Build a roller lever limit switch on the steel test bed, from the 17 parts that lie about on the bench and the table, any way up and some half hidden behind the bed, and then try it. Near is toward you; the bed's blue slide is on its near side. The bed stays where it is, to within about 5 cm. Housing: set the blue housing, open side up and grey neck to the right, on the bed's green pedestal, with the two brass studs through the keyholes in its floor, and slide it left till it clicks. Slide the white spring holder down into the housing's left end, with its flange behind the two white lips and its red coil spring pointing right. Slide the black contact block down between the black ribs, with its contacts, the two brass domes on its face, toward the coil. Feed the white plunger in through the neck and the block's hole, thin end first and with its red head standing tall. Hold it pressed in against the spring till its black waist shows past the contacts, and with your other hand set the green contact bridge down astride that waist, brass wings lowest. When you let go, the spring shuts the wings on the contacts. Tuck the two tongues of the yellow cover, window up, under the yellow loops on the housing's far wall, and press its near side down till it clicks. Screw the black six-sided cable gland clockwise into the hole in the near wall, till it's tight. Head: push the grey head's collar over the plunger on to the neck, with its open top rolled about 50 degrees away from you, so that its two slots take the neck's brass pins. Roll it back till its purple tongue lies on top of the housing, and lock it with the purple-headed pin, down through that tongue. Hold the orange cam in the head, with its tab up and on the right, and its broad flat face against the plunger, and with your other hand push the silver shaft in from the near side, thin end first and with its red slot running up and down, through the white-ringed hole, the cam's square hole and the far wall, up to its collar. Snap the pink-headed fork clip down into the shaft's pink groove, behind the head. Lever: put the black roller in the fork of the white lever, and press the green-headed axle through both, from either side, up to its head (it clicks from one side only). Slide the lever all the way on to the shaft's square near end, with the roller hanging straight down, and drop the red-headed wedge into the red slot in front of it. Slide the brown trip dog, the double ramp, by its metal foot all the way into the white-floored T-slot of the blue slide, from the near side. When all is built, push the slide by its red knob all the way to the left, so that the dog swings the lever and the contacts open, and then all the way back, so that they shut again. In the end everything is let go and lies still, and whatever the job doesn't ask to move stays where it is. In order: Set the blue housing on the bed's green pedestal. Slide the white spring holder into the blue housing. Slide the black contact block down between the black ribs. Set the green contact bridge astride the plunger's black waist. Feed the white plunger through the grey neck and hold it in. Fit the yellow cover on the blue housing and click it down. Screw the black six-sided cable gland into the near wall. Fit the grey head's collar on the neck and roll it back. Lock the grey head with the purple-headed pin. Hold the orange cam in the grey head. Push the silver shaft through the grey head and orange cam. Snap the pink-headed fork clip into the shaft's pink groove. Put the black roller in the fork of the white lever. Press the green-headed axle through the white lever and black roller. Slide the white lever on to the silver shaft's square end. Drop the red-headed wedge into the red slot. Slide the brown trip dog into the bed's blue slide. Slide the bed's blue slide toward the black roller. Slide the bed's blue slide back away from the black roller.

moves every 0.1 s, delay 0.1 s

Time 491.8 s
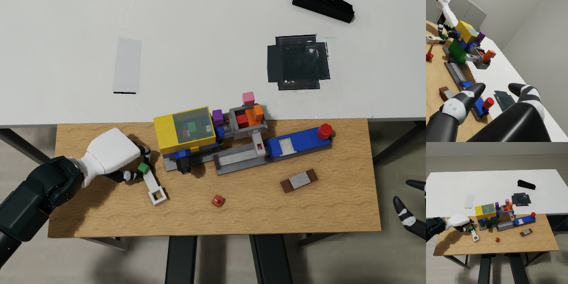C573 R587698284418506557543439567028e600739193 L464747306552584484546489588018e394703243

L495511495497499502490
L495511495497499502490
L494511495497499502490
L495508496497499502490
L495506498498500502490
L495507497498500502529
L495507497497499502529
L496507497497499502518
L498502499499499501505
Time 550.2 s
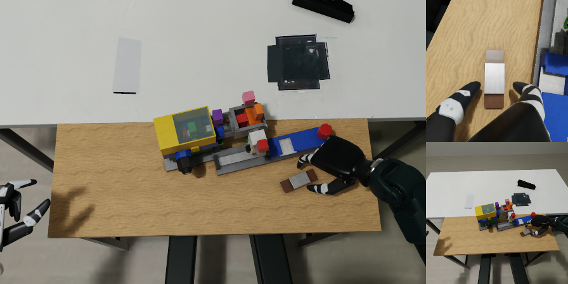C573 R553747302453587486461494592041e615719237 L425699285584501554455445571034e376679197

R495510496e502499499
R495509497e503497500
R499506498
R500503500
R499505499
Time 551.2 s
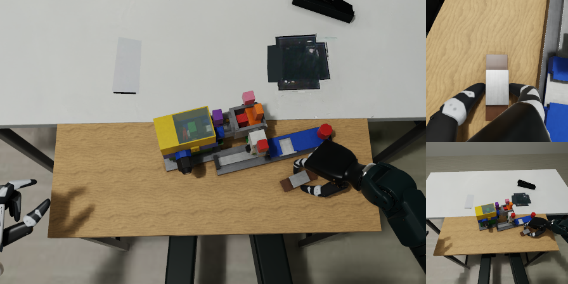C573 R551752301453587486461494592027e615719236 L425699285584501554455445571034e376679197

R499501499
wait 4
R500489499 L509499503506503504509
R500477499 L517497505512506508509
R499465500 L522495508513506508506
R501458503 L523494510512505507500e509536503
R501456504502499501490 L524494509511505506500e510536504
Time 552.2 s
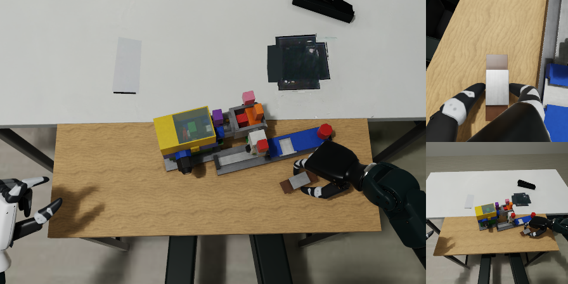C573 R550745299453587484461496592027e616717237 L432698286588503547467432566038e377686199

R500456504502498501490 L524493509511504504500
R499457504502498501490 L526494510510504505500
R498456504503498501490 L528492510511505506500
R499469504503499501490 L518494507507503504500
R497469504502499501490 L519495507507503503500
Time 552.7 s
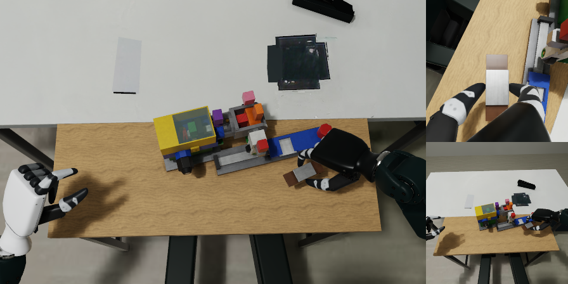C573 R549727300451586484460494591027e618710243 L444696289591504541479419555038e381698204

R495465502501498502490 L526496508508504505500
R492457503502497502490 L531495509510506506500
R495469504503498501490 L520494507507504503500
R493469504503498502490e504478513 L520494507507503503500
R490465502501498503490e503475516 L526496508508504506500
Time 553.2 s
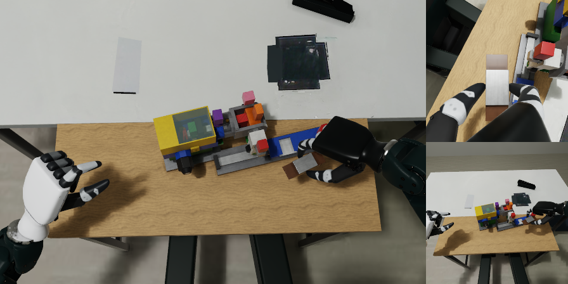C573 R547715301450585484457492590027e618705248 L454694292593506536488412546038e384704211

R489459504502497503490 L532495510509505506500e509507530
R493467505504498502490 L521494508507504503500e504500523
R488471504503497502490 L522494507507504504500
R482469503502497504490e494479517 L527495508509504506500
R477464503502496505490e492477520 L533494509510505506500
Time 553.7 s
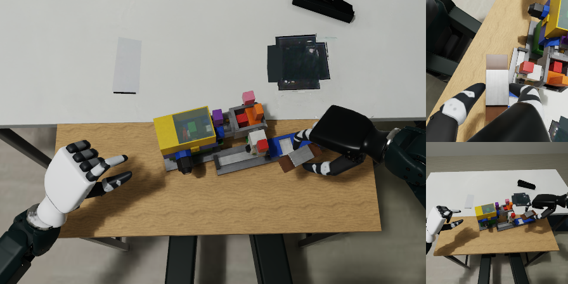C573 R541701301447583482455490589027e617697255 L466693295594511531500406534038e387706222

R486471504503497503490 L521495507507504503500
R481475505503496504490 L521495508507504503500e507497525
R473477504502495506490 L527496509508504506500e508495530
R465475503501493507490 L533494509510505507500
R475480501501495505490e486491514 L522494506507504504500
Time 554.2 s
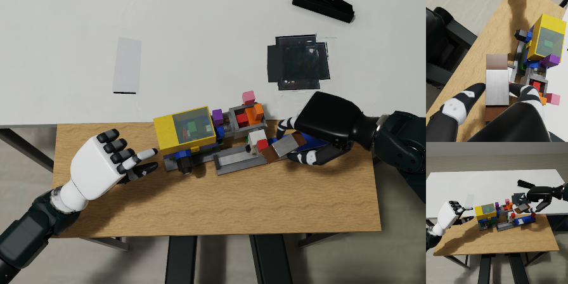C573 R533692303443580481451486586027e613692262 L477693298595515527509403523039e392708232

R472487501502494506490e484496512 L522496507507504504500
R468491503503493508490 L527498507509504506500
R462492504502493509490 L532497508509505506500e515492532
R472495501500494505490 L522496505506504503500e508489525
R477501500501494505490 L517497505506503503500
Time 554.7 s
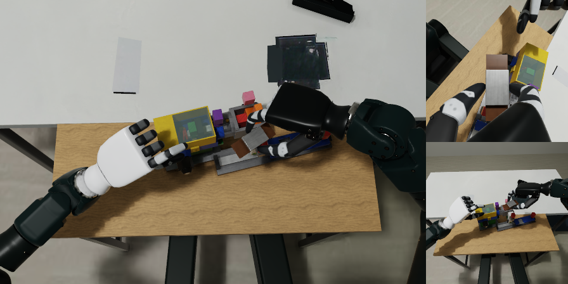C573 R520687305436574477446479581027e604692268 L489691301595520523519402509039e398707244

R480506501502495506490 L516498504506503504500
R482509502501496506490 L516500504505503503500
R485509500500496505490 L514498503505503503500
R488507501500497504490 L511499502504502502500e505492513
R491504500500498503490 L508499501503502501500e502491510
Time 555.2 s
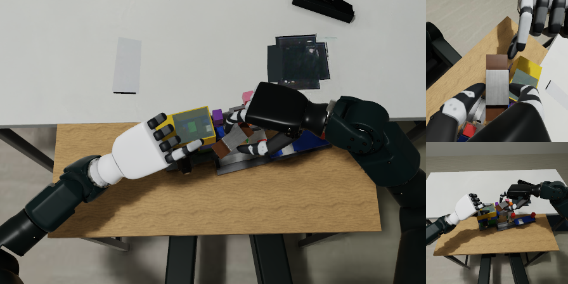C573 R511690306433569474441472576027e597696270 L496691303595523521524403500039e402705251

R495501500 L507500501
R498499500 L507500503
R500498501 L508501502501501501500
R500498501 L509501502
R500498500 L509501502502501501500
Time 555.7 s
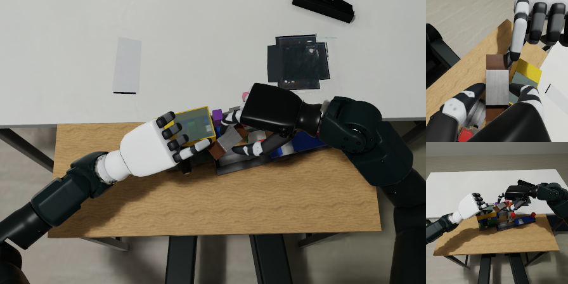C573 R508691306432568472441471575027e595698270 L500691304595524520525403497039e403703255

R500498500 L507502501
L503501500
L501501500e499496502
hold
hold
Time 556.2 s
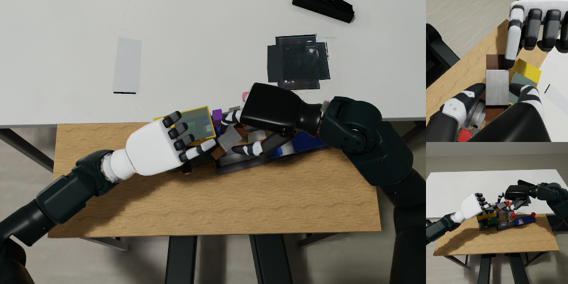C573 R508691306432568472441471575027e595698270 L502692304595524519526403495039e405703256

hold
hold
L506500503
L511501505
L512502504499501499500
L512503502
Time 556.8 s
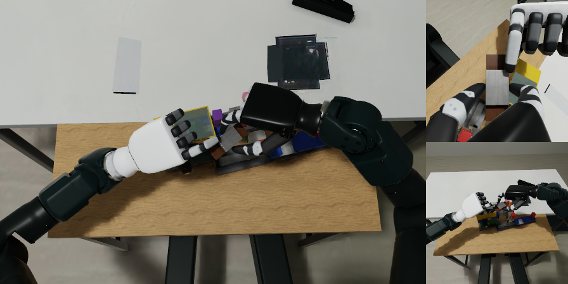C573 R508691306432568472441471575027e595698270 L503692305595524519525403495039e406703257

L511503502
L510503501
L509503502
L507503501
L507503501
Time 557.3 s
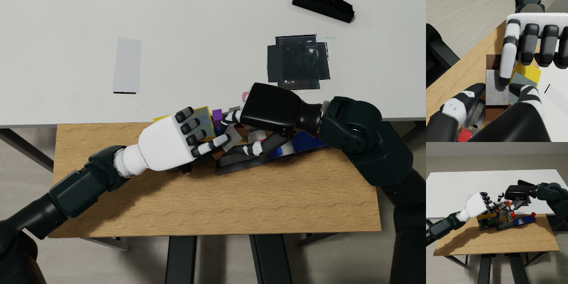C573 R508691306432568472441471575027e595698270 L507692306596523518524403496039e410705259

L508503501
L506503501500500501460
L504502500500500501460
L502502500501500501480
L502502500501500501480
